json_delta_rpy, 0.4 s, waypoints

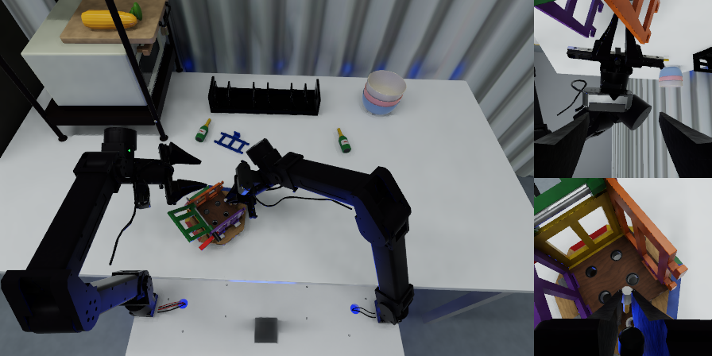R 268 114 88, -10 75 -66, 98 19 6, 9. L 251 171 241, 29 -85 -44, 95 33 -1, 69. Camera -171 4 853, 56 1 -83, 2 -100 1

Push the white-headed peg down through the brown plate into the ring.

{"right": {"position": {"x": -0.7, "y": 4.0, "z": 6.8}, "rotation": {"roll": 1.4, "pitch": -0.2, "yaw": 0.6}, "grip": 0.00}, "left": {"position": {"x": 0.1, "y": 0.0, "z": 0.5}, "rotation": {"roll": 0.0, "pitch": 0.0, "yaw": -0.1}}}
